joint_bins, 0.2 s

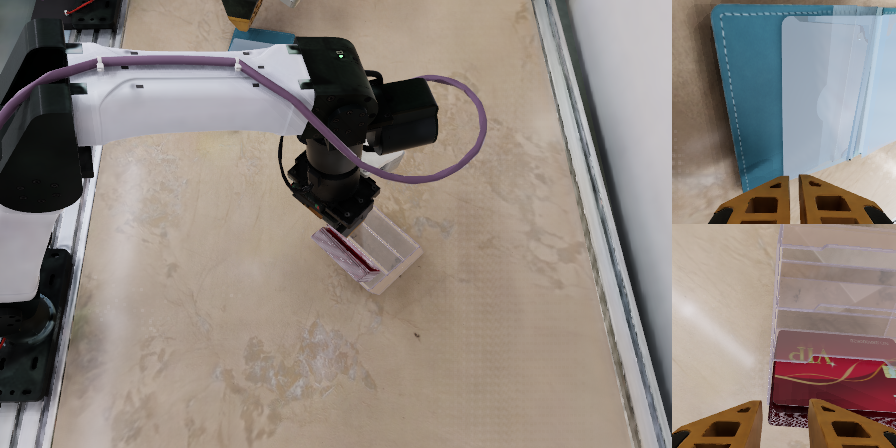R joints 15 121 104 -74 0 -33, 390 -204 101, -1 -2 -100, 73 -68 0, 20. L joints -11 98 56 -49 25 3, 255 185 39, -10 -41 -91, -22 -88 42, 0. Camera 382 -537 753, 2 44 -90, 100 -3 1

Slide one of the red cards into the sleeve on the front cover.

127 124 121 134 128 128 54 128 128 128 128 128 128 0
